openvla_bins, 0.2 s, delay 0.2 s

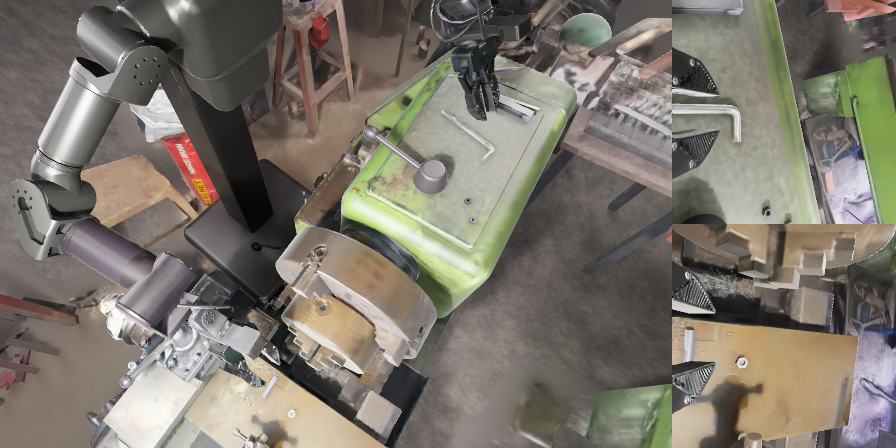R -153 332 925, 45 66 60, -48 74 -47, 44. L 345 -259 940, 39 74 55, -74 60 -29, 31. Camera 833, 0 -44 -90

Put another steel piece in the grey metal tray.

134 149 135 130 134 133 108 128 128 128 128 128 128 80
